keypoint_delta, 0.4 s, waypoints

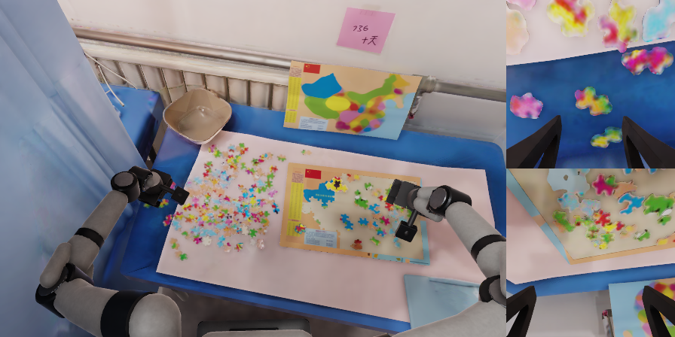R 439 944 424, 18 90 39, -91 0 42, 89. L -293 1062 483, 0 100 0, -38 0 -92, 50. Camera 1101, 0 87 49, 100 0 0

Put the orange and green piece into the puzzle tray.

R500500500504500498496500502 L505532494497500495500500504
